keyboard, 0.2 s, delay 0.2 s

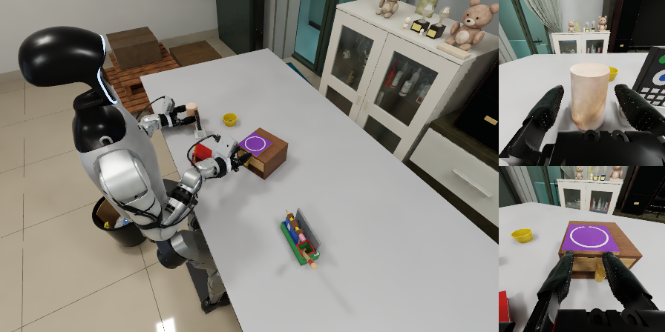R -19 628 628, 65 21 73, 75 -1 -66, 39. L -231 666 891, 89 1 45, 45 0 -89, 71. Camera 719, 0 74 67, 100 0 0

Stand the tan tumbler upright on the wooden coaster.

L> x55
